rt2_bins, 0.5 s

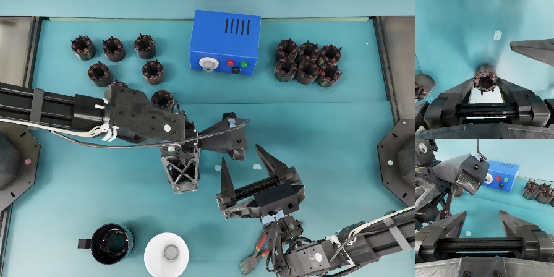R 2 -63 91, 91 33 -24, 34 -94 1, 64. L 7 56 33, 0 0 -100, -99 -17 0, 46. Camera -129 3 677, 28 0 -96, 0 -100 0

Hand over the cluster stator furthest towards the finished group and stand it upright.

0 128 128 128 128 128 128 0 128 129 132 130 129 128 177
